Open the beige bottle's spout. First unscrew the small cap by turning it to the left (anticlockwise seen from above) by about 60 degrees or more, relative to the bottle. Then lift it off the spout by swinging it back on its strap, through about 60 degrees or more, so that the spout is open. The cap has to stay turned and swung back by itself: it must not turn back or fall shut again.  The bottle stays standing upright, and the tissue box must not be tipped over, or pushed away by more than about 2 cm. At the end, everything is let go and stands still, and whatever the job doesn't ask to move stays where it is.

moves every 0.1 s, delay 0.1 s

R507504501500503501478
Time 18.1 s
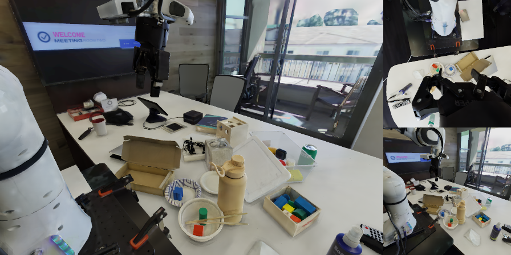C526 R473528359479597489441496580088e400440285

R515508501501506502478
R536521503501514505481
R555531504501522508490
R568539506500527511500
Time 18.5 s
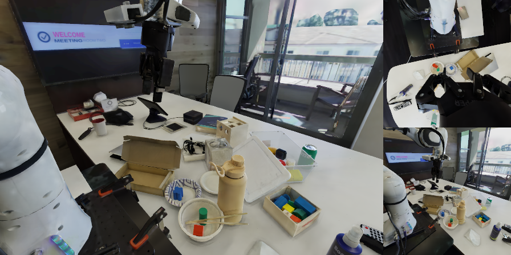C526 R480532358477597493448494585066e406438290

R575543509499529514500
R578545511498529515500
R580545512497529515500
R581545512496528515500
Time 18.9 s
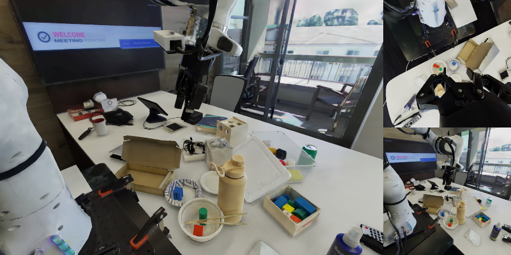C526 R500544359464593503476488596066e427434306

R581545512495528516500
R582545512495527516500
R581544511494527517500
R579543511493526519500
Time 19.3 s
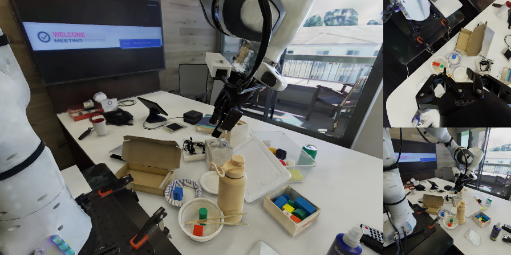C526 R523558361453588512505489599066e453439321

R579543511493525519500
R565535510494520516500
R551527508495515513500
R531514507496509509500
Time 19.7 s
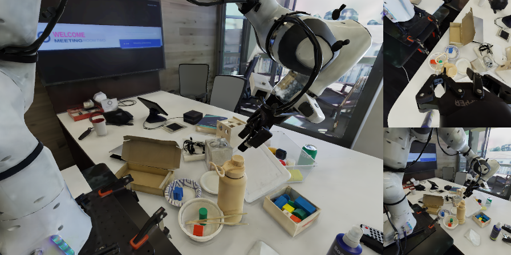C526 R542570363444581519527497596066e475453330

R517503506497505506500
R508495506498503504500
R504492505499502503500
R501493503500502502500
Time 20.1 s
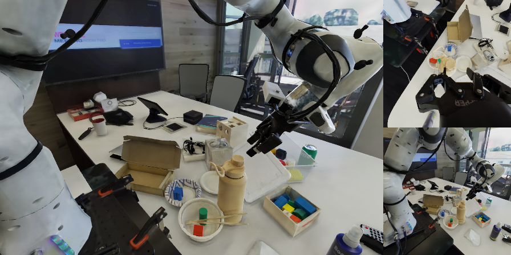C526 R546572364442579518530500595066e481459333

R500495502500502502500
R500497501
hold
hold
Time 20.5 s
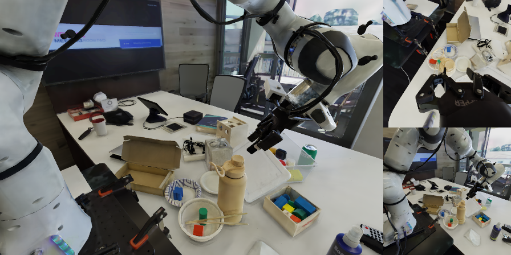C526 R546570364441578519531500595066e482460333

hold
hold
hold
hold
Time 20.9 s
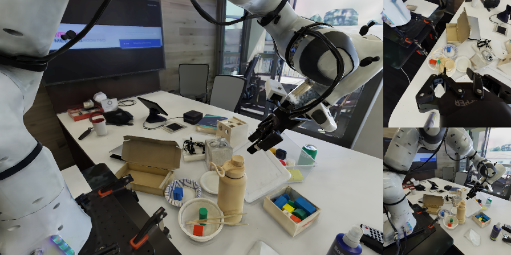C526 R546571364441578519531500595066e482460332

hold
R496503496
R493507492
R486514490
R480521489
R478526493
R477528498
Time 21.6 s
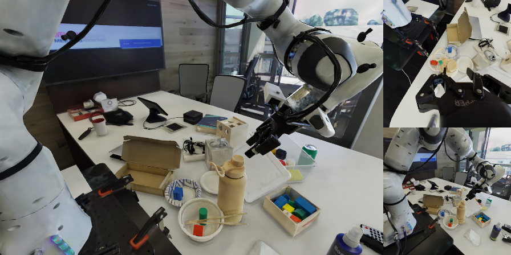C526 R543575362439577519533502594066e482460333

R479523502501498497500
R482519504501497497500
R486512504502497497500
R491507503502498497500
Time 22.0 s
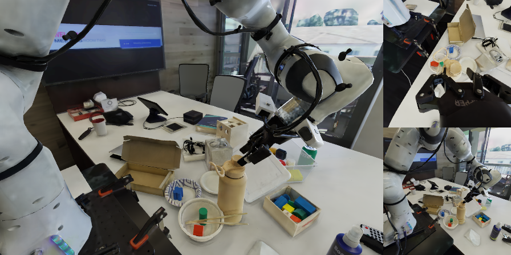C526 R539581362439577518532503595066e482460333

R494504501502498497500
R495502500502498497500
R495502500502498497500
R495502500502498497500
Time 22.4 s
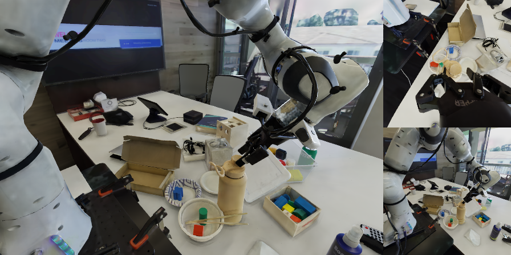C526 R539581362439577519532503595066e481460334

R495501500502498497500
R495499501
R496497501
R498497500
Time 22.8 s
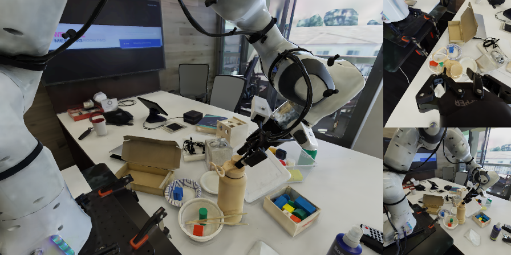C526 R538582362441578519531501595066e480459333

R500498500
hold
hold
R501502499
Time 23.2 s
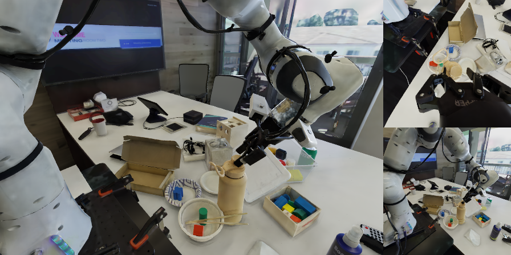C526 R537581362441578519531500595066e480458333

R501502499
R501502499
R501501499
R501501499
R501501499
R501501499
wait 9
R501500500500500500460
R501500501500500500460
R501500501500500500460
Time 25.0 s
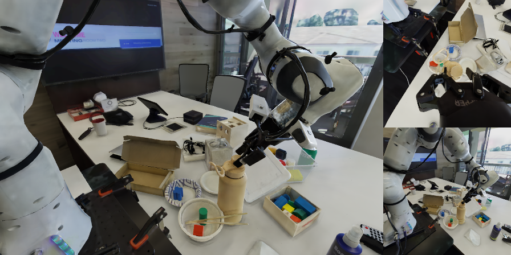C526 R537581362441578519531500595053e480458333

R500499501500500500460
R501502500499500500460
R500504500499500500461
R501507499499500500461
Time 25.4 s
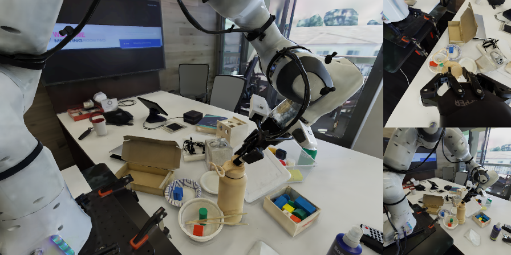C526 R537581362441578519531500595039e480458333

R501510499499500499461
R501510498499496500490
R502511497499491500490
R502511495499479500490
R503511493499468500490
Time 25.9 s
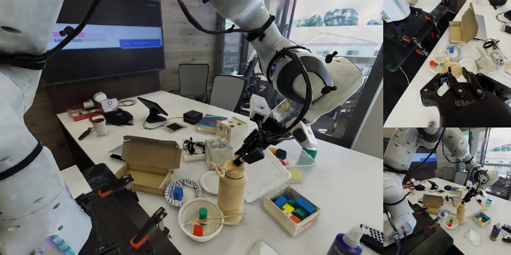C526 R537581362440579516524499597039e480459334

R503510493499461500490
R503510493499458500490
R503510494499457500490
R504509494499457500490
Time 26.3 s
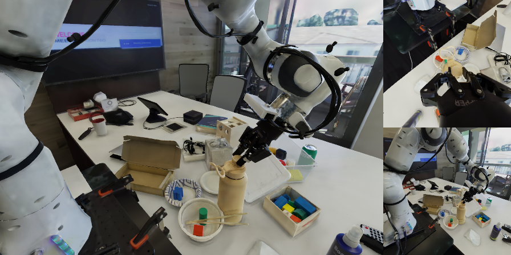C526 R537581361439579491484499599039e481461338

R504509495499456500490
R504509496499456500490
R503509497499457500490
R503509498500457500490
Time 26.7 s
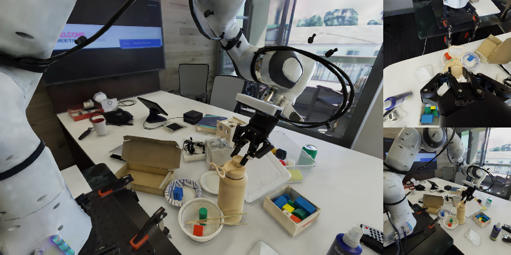C526 R538581360449579466443499582039e479462343

R504509497501457499490
R503509496501457499490
R500508498501465498490
R496507501500473497490
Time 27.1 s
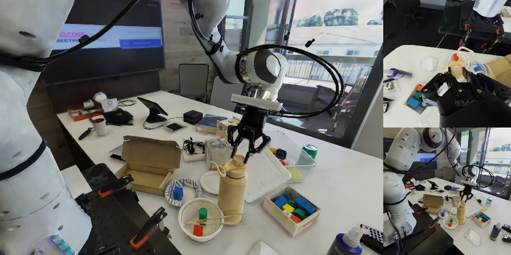C526 R539581361466578447414498552039e476461346

R496507500501484497490
R496507499501491498490
R498507498502495498490
R498507498502497498490
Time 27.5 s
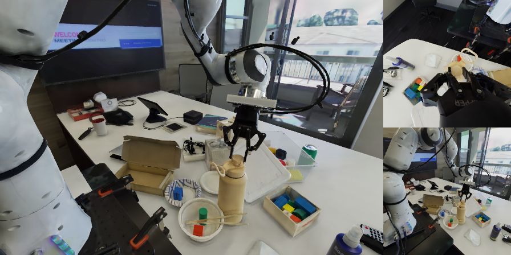C526 R538582361473577443409499541039e473459347

R498507498502498498490
R498507499502498498490
R498507499502498498490
R498507499502498498490
R497502498502498495490
R495497496503498493490
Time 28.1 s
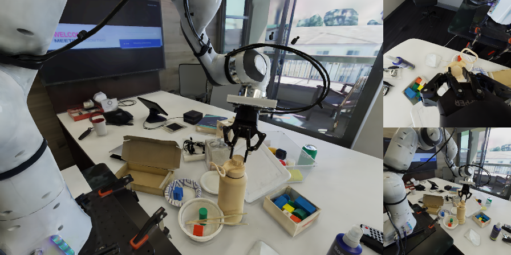C526 R538582361474578443408499540039e472458346

R494496496507498485490
R491495497509499479490
R489495497511500474490
R485495496512501472490
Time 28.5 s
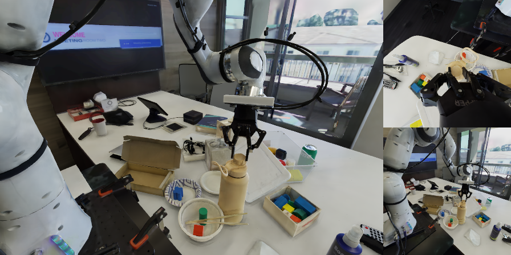C526 R540580362487584448408510538039e467452342

R483494495512501471490
R481494493512502471490
R480493492512502472490
R479493492513502472490
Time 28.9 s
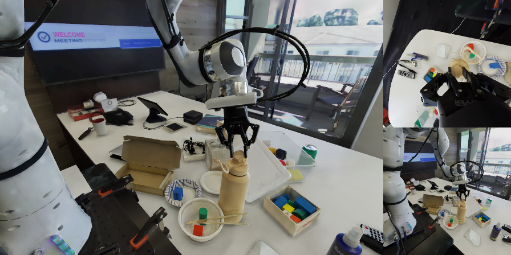C526 R539579361513589457414532540039e457443335

R479493492513502473490
R478492493513503474490
R479494494513503477490
R480496495513503478490
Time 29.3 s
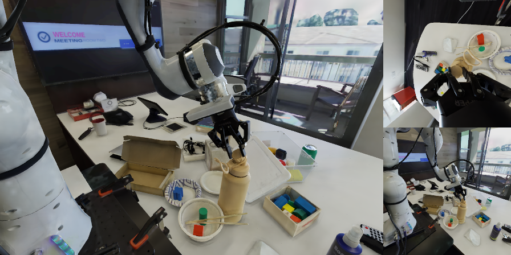C526 R537577360539586466426551544039e450438328

R482496496513503480490
R482497496513502481490
R483498496512502481490
R483498497512502481490
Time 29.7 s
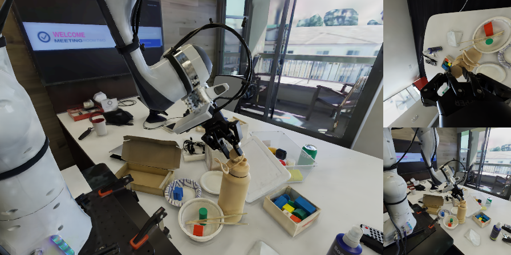C526 R535575359557578474438562549039e446436324

R483498497512502480490
R484498496512502479490
R483498496513501476490
R482499496513501475490
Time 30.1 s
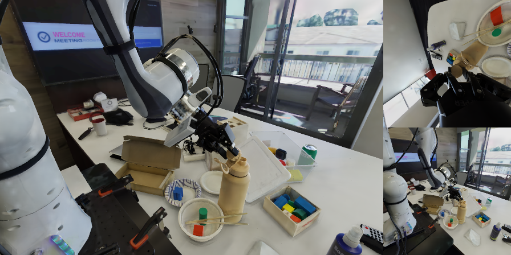C526 R532575358573566482452568556039e444435323

R481501496513501474490
R481502496513500474490
R482505496513499473490
R483507497513499473490
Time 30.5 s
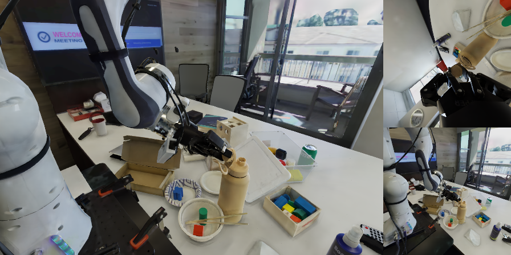C526 R528575356588546488472571565039e444437329

R485507497513499473490
R488507497513498473490
R487508495511498479490
R486508493508498484490
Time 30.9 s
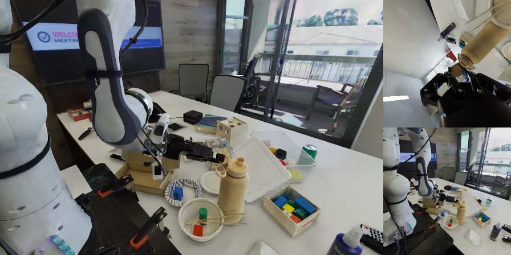C526 R524577355597523493489568573039e447443343

R488507494505499491490
R492505495503500495490
R495504496
R497503497
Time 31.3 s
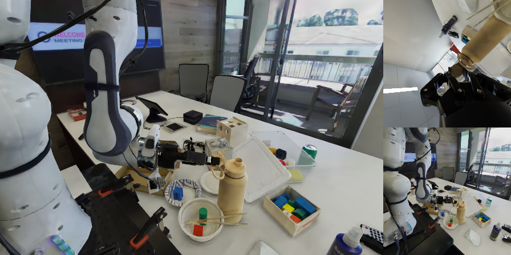C526 R521578354599515496494566575039e449448352

R498503497
R498503497
R498503497
R498503498
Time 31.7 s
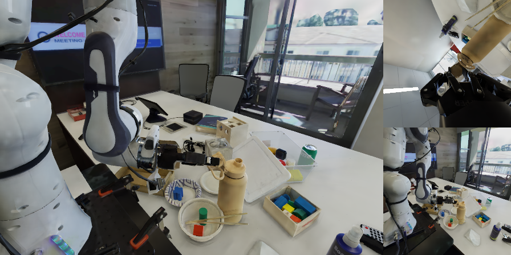C526 R521578354599514495494565575039e449449353

R499503499
R499502499
R499502499
R499502499
R499502499500500501527
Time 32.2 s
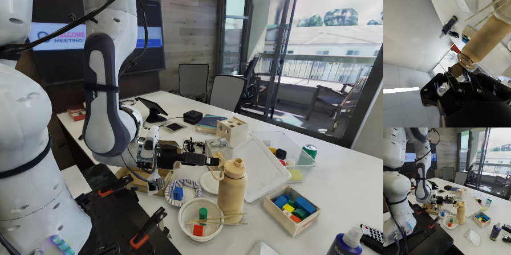C526 R521578354599514495495565576039e449449353

R499502499500500501527
R499502499500500501527
R499500499500500501520
R496494501500500500511
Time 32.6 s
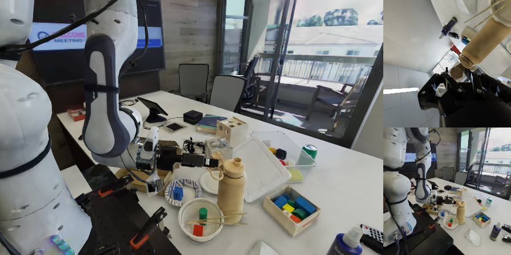C526 R521579353599515495494566575063e450449354

R493488502
R484478502
R475468503
R468459503500499500522
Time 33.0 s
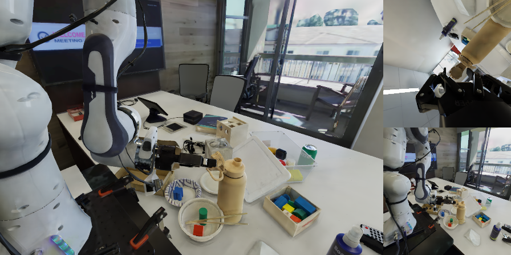C526 R518578353599515493495565576066e447448352

R464453502499499500522
R469455500499498500519
R475460498499498500510
R485470496
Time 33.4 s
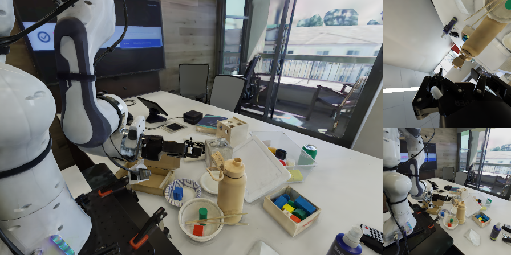C526 R509569355599515494495564577088e440441344

R492479495
R495485496
R497489497
R497491498
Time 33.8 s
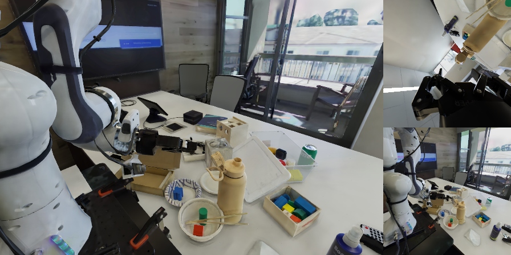C526 R508566354599515494495563577088e436438338

R497491498
R497491499
R498493499
R499495499
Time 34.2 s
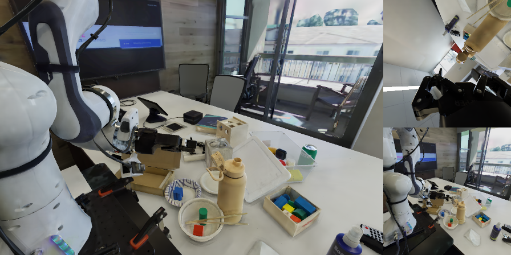C526 R508564355599515495494565576088e435437336

R499499498
R499502496
R498503495
R499504496
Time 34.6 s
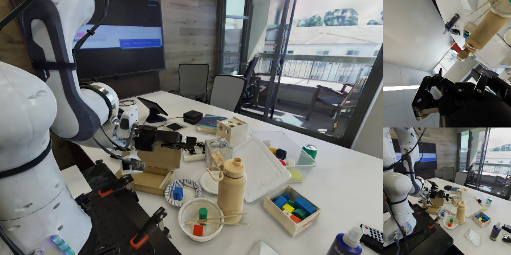C526 R507563355599515495494564576088e434436333

R499503497
R499503497
R500503498
R500502499
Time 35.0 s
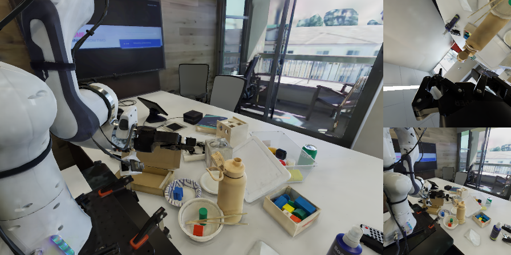C526 R507563354599515495494565576088e434436333

R500502500
R501502501
R501501502
R501500503
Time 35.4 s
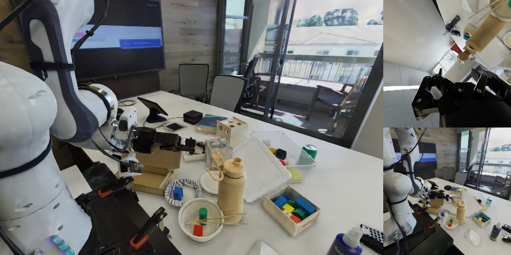C526 R507564353599515495494566575088e434436334

R502499503
R502499504
R502498504
R502498504
R502498504
R502498504
R502498504
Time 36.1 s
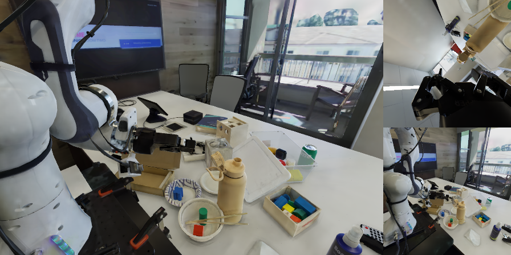C526 R507564353599515495494566575088e434436334

R501499502
hold
hold
hold
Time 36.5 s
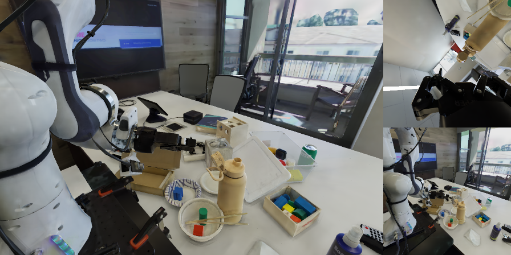C526 R507564354599515495494565576088e434436334

hold
hold
hold
